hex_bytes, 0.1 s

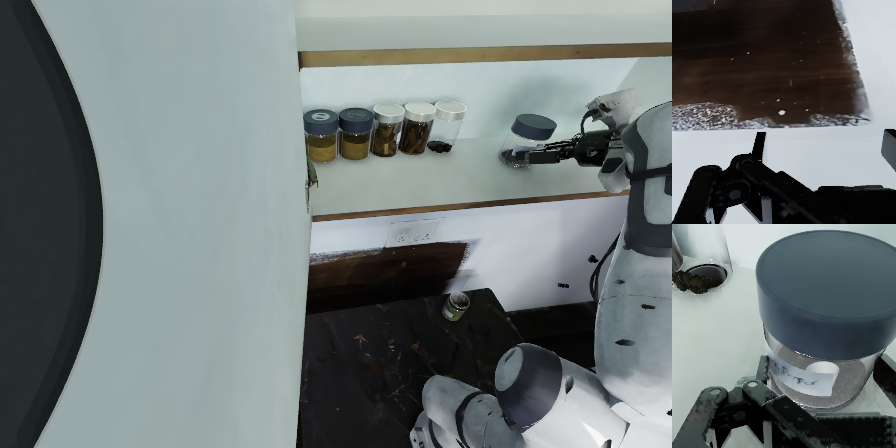R 491 352 598, -40 51 76, 89 1 47, 80. L -351 695 424, 0 88 48, -100 3 -6, 88. Camera 1091, 0 72 70, 100 0 0

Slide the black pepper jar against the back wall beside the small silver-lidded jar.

87776E8D78357FC7E65FF800800800800800800000
